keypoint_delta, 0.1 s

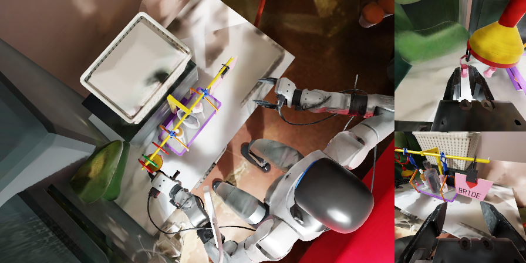R 193 977 261, -90 35 27, 29 0 96, 60. L -148 1095 14, -72 41 56, 60 -3 80, 11. Camera 1170, 0 99 14, 100 0 0

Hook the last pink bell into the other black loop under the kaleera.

R500500500499500496501500505 L501501502494500492507499511
